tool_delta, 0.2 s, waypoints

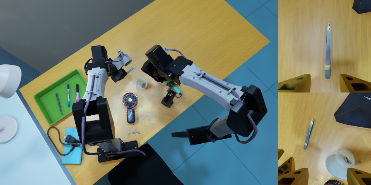R 40 743 302, -35 88 32, 79 46 -41, 40. L -99 796 330, 41 84 36, 65 1 -76, 29. Camera 868, -1 97 26, 100 1 0

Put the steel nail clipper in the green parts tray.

R500500500500500500501 L494503534497498501501
